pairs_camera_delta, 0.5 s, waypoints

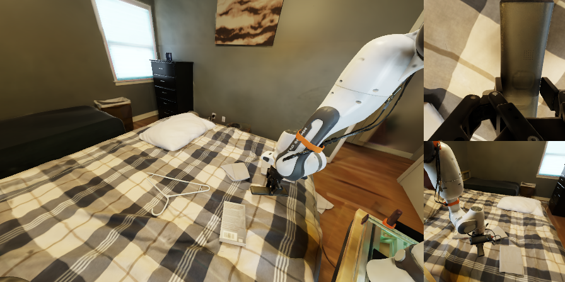R 303 256 715, -6 85 52, -3 52 -85, 50. Camera 641, 6 -85 -52

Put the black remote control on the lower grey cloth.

position x=-93 y=-94 z=+137 rotation rx=+0.1 ry=-1.0 rz=-0.7 grip=-40
